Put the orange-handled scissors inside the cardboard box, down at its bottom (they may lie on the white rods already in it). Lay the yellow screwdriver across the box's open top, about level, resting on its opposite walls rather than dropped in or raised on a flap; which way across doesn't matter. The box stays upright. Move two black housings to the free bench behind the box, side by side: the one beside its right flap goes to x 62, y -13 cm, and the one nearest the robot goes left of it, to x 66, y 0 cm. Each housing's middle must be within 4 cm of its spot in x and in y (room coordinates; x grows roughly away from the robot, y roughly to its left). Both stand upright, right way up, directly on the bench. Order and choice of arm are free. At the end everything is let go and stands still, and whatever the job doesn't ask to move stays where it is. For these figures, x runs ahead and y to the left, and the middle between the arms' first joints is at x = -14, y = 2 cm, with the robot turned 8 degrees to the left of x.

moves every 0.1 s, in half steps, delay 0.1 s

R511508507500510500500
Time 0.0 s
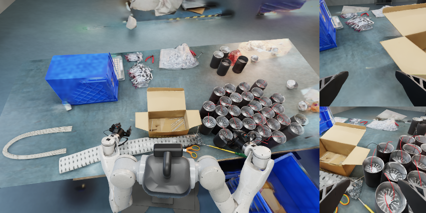C560 R610753349468557575592501539083e597756243 L437783375522556580596502472083e446774254

R523516512500520500500
R538528521500536500487e474518498
R552536530500548500487e467530508
R557546534498554500481
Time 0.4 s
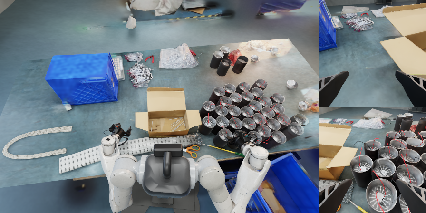C560 R619758353488558580599501514072e594758242 L437783375522556580596502472083e446774254

R561546540500558500488
R558558530496562500483
R562568525494570500488e502502504
R545572511496578500486
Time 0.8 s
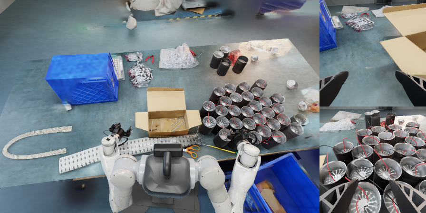C560 R630765360517557580598500479050e590760243 L437783375522556580596502472083e446774254

R530570498498584500492
R505566486502586502491e404582555
R486558479504584500494e392576560
R472550474506576500492e400560556
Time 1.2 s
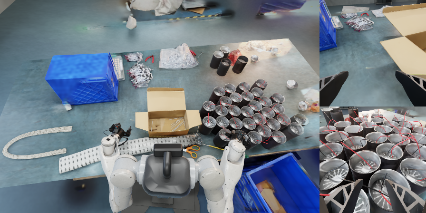C560 R637776357554556562577497436037e581768248 L437783375522556580596502472083e446774254

R462542477506566502495e413546551
R465528493506538504500
R484516497504520502500
R494510496500510500500
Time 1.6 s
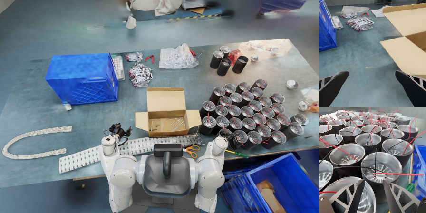C560 R632782353572554542551500414033e569775255 L437783375522556580596502472083e446774254

R496504502e506500502
Re510498497
hold
hold
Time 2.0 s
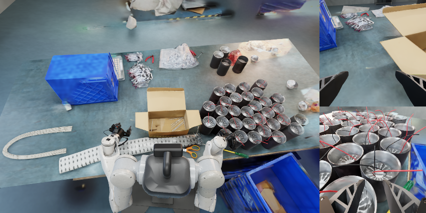C560 R631782353573554542550500413033e568775256 L437783375522556580596502472083e446774254

hold
hold
hold
hold
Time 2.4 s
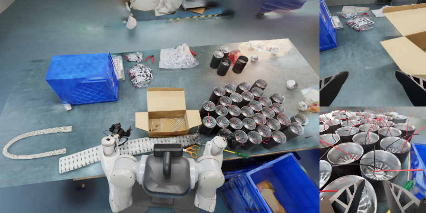C560 R631782353573554542550500413033e568775256 L437783375522556580596502472083e446774254

hold
hold
hold
hold
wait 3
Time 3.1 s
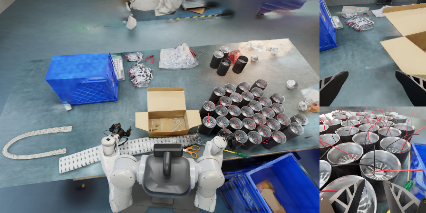C560 R631782353573554541550500413033e568775256 L437783375522556580596502472083e446774254

hold
hold
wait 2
R500512500
R502526502
